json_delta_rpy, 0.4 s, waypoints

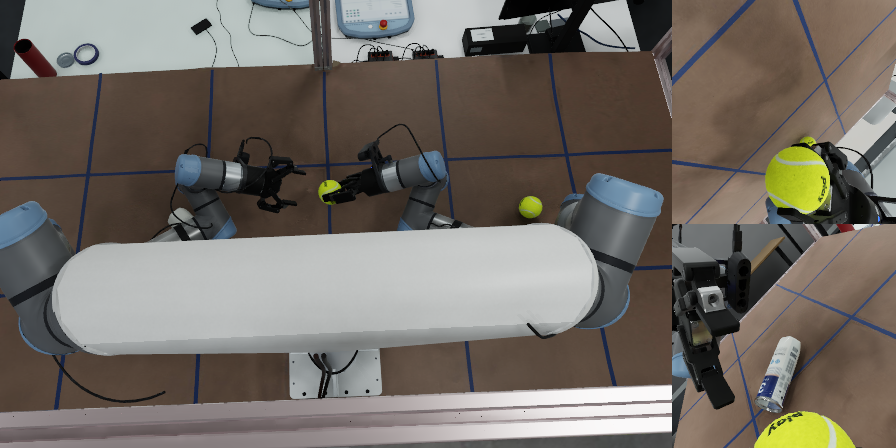R 402 -11 237, 1 88 -47, 70 -34 -62, 67. L 396 64 289, -1 -88 -47, 70 -34 63, 87. Camera -172 -24 1587, 34 0 -94, -5 -100 -2

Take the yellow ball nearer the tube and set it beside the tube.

{"right": {"position": {"x": -1.1, "y": 0.3, "z": -2.4}, "rotation": {"roll": 0.0, "pitch": 0.1, "yaw": 0.0}, "grip": 0.32}, "left": {"position": {"x": 5.0, "y": -83.3, "z": -54.3}, "rotation": {"roll": 0.1, "pitch": 0.0, "yaw": 0.0}, "grip": 1.00}}
